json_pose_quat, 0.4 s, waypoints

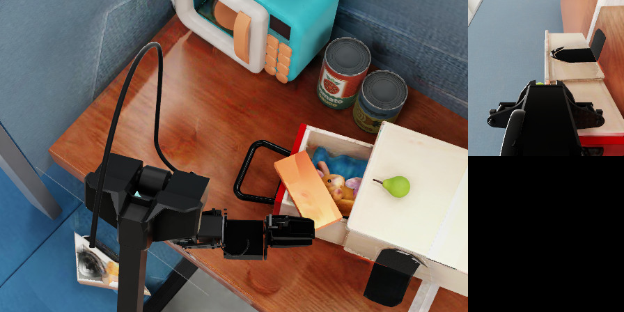R 283 -42 108, 61 -79 1, 1 0 -100, 24. Camera 28 -131 915, 32 26 -91, 63 -77 0
{"arm": {"position": [0.283, -0.042, 0.108], "rotation": [0.232, -0.225, 0.668, -0.670], "gripper": 0.024}}

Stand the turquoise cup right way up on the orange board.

{"arm": {"position": [0.243, -0.014, 0.118], "rotation": [0.194, -0.321, 0.610, -0.698], "gripper": 0.053}}
